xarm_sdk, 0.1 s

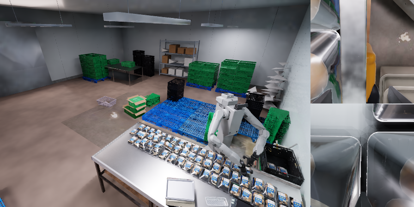R 634 -152 26, 28 35 -89, 70 -72 -6, 0. L 505 2 41, -16 -18 -97, -67 74 -3, 53. Base. Camera 1564 -1604 1727, -86 23 -45, 25 97 0
right.set_servo_cartesian([633.6, -151.7, 25.8, -176.3, -26.3, 42.5])
right.set_gripper_position(0)
left.set_servo_cartesian([505.2, 1.5, 41.3, -178.2, -13.9, -138.3])
left.set_gripper_position(503)
base.move(0.0, 0.0, 0.0)

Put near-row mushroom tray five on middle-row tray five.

right.set_servo_cartesian([634.1, -153.1, 18.8, -175.8, -26.4, 42.1])
left.set_servo_cartesian([501.2, 5.8, 36.1, -177.8, -13.8, -138.5])
left.set_gripper_position(513)
